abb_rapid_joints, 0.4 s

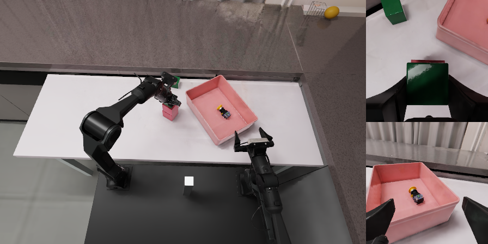R joints 7 -1 2 2 14 -6, 177 -265 169, 97 13 -19, 15 -98 9, 100. L joints -31 98 -71 -5 46 4, 337 84 151, 33 -20 -92, -52 -86 1, 49. Camera -178 21 933, 46 -1 -89, 3 -100 2
T_ROB_R: MoveAbsJ [6.9,-1.3,1.7,1.9,14.4,-6.4], vmax, fine, tool0;
T_ROB_R: g_MoveTo 99.8;
T_ROB_L: MoveAbsJ [-30.9,97.8,-70.7,-4.7,45.5,3.6], vmax, fine, tool0;
T_ROB_L: g_MoveTo 48.7;

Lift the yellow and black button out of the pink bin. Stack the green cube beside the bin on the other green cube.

T_ROB_L: MoveAbsJ [-31.7,98.6,-70.0,-2.1,41.8,3.0], vmax, fine, tool0;
T_ROB_L: g_MoveTo 73.4;
